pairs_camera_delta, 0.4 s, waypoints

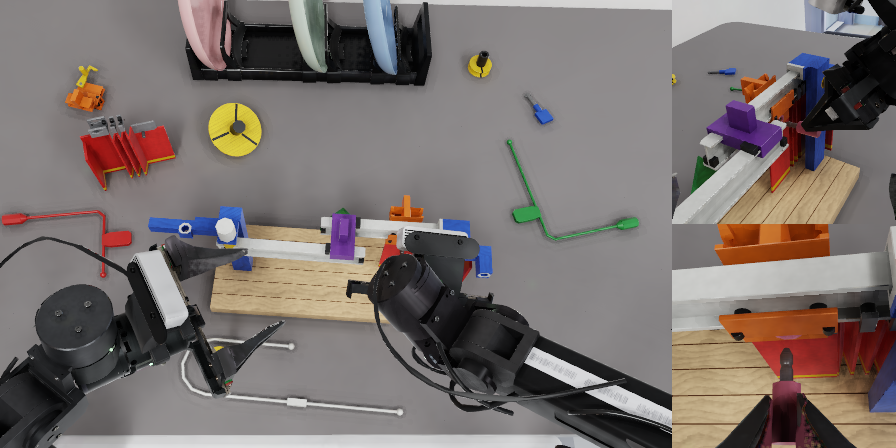R 87 58 768, -13 -32 94, 97 13 18, 11. L -86 71 652, 84 -32 43, 47 82 -32, 85. Camera 853, 4 -42 -91

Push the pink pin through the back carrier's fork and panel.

R: position x=+2 y=-3 z=+0 rotation rx=+2.9 ry=+0.6 rz=+1.5 grip=-11 | L: position x=+0 y=+0 z=+0 rotation rx=+0.1 ry=+0.2 rz=+0.1 grip=+1
